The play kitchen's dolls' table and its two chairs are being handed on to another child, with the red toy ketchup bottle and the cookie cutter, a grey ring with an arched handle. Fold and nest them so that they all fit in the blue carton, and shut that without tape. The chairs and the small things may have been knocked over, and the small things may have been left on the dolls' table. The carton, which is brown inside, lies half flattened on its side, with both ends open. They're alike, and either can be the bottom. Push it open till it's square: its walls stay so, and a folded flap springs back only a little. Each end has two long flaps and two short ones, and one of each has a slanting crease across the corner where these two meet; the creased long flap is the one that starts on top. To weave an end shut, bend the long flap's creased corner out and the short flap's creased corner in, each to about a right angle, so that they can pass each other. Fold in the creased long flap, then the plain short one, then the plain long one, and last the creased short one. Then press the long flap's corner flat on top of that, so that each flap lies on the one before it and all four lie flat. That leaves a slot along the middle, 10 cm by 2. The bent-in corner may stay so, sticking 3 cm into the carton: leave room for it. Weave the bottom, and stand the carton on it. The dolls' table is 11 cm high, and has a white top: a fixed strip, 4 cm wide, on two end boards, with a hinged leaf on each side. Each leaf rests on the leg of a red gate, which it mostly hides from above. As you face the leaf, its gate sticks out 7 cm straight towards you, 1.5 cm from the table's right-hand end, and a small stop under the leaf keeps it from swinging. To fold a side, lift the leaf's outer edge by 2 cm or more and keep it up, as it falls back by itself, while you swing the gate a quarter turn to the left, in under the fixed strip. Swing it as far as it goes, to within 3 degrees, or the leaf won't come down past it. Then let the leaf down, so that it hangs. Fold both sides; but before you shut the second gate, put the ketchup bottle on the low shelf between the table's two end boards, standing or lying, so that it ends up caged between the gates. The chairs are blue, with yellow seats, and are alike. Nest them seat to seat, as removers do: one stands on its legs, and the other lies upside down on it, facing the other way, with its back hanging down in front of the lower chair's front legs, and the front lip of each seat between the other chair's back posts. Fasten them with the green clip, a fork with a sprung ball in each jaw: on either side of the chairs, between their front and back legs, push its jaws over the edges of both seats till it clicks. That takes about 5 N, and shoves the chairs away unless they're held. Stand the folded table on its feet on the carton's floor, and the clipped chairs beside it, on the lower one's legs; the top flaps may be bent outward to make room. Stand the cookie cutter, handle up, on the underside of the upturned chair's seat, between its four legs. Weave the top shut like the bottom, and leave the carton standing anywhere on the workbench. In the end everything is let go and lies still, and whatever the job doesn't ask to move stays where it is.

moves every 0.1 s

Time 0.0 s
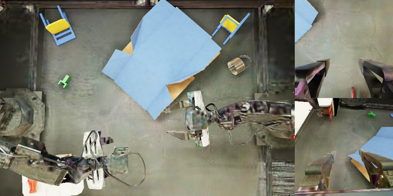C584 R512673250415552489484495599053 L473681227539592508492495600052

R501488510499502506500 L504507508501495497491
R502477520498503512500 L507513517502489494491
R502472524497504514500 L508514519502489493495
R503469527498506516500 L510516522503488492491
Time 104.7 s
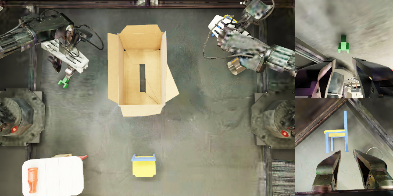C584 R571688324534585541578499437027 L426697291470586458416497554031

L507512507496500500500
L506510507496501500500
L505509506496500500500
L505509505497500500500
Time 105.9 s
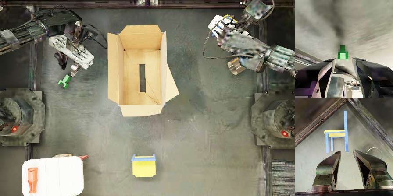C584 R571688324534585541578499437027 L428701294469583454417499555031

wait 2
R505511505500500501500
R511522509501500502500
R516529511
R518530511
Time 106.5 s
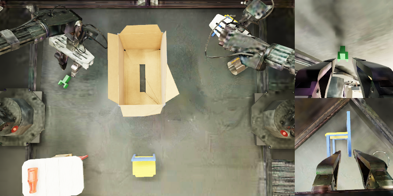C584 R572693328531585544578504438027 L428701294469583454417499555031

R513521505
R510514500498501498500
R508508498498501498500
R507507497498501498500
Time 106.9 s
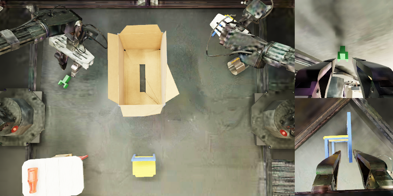C584 R573695329531585543578504438027 L428701294469583454417499555031

R507507497498501498500
R507506497
R506505498499501498473
R504503499499501499473
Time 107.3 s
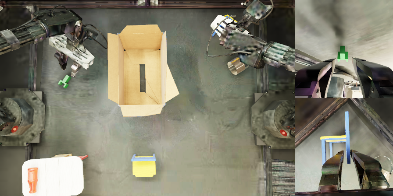C584 R574697329532585542578502437011 L428701294469583454417499555031

R502502499499500500486
R502501499500500500494
R502501499500501500494
R501501500500500500494
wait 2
R501483499500501501494
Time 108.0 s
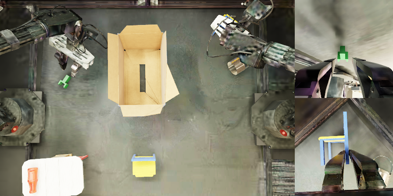C584 R575697328532585542578501437007 L428701294469583454417499555031

R501466499500501502494
R498456499502503510494
R492453501505505518494
R490455502506505523494
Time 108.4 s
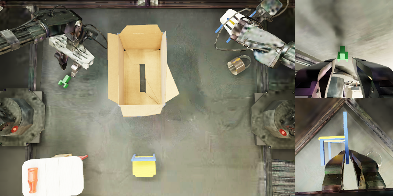C584 R576685327525588541574510433007 L428701294469583454417499555031

R490457502507504524494
R490459501507504523494
R492461499507504522494
R492461498507503522494
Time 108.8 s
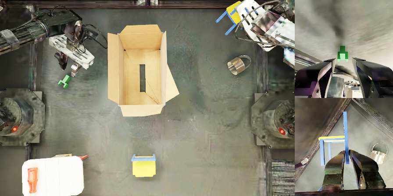C584 R574672326503589546563534430007 L428701294469583454417499555031

R493460498508503522494
R493459498509503522494
R492459498509503522494
R492459498509502522494
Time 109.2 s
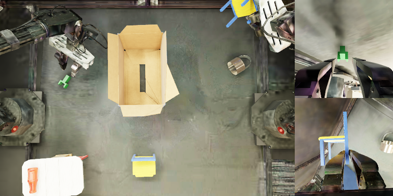C584 R572659325482583554547555431007 L428701294469583454417499555031

R493458498509501522494
R493457497510501521494
R492456497511501521494
R489458493510500521494
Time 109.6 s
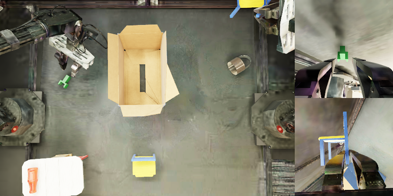C584 R571645323464570562529572437007 L428701294469583454417499555031

R488459490510499521494
R485463484509497522494
R482467479508495522494
R479476473506492521494
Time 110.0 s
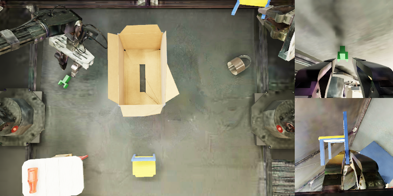C584 R567633317446552566510582444007 L428701294469583453417499555031

R476482468504490519494
R480488476503492514494
R479493474502491512494
R477495470501490513494
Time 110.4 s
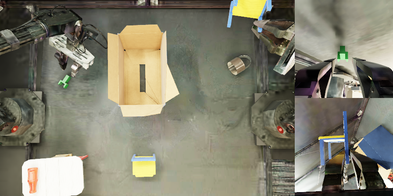C584 R561631307432539562499584446007 L428701294469583454417499555031

R478496472500489511494
R477495470499488512494
R477495468498488512494
R479495471498489511494
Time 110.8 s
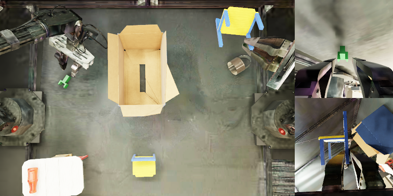C584 R555630296420530551495582443007 L428701294469583453417499555031

R478496470497488510494
R478496468496488510494
R480496471496489509494
R479495468495488509494
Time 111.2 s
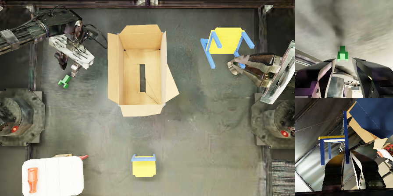C584 R548630285411523539494578438007 L428701294469583454417499555031

R478496468493487508494
R480496470493488507494
R479498469492488505494
R478499469492488504494
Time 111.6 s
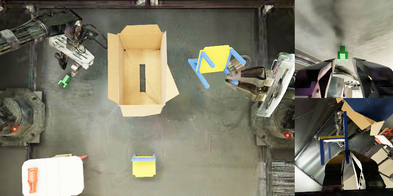C584 R543629274405519524497572430007 L428701294469583454417499555031

R478500468491489504494
R485499480494493502494
R487499483496494501494
R488499486496495501494
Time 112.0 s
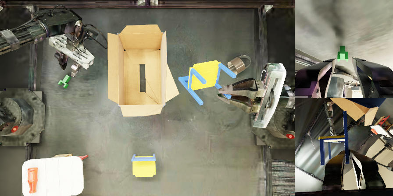C584 R539629266403518514501566425007 L428701294469583454417499555031

R487498483496494501494
R488497484496495501494
R490496488497496500494
R491495490498496501494
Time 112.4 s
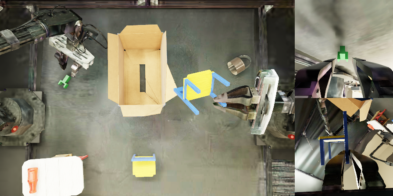C584 R536631262402518508505562422007 L428701294469583454417499555031

R491494491499497501494
R491493490498497501494
R491492489498496501494
R491491491499497502494
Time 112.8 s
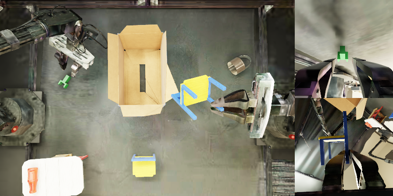C584 R535631259402519505508559420007 L428701294469583454417499555031

R493491495
R494491496
R495491498
R495492498
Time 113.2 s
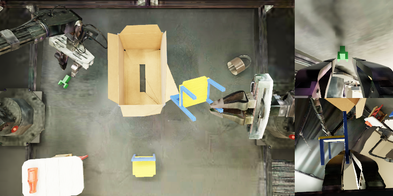C584 R535631258402518504508558419007 L428701294469583454417500555031

R495491498
R495492498
R496493497
R498495499
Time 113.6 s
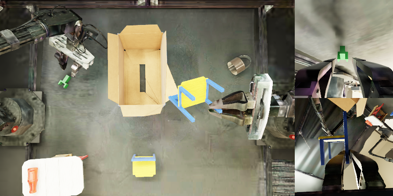C584 R534630258402518503508559420007 L428701294469583453417500555031

R499497499
R499498500
hold
R492500486496496500494
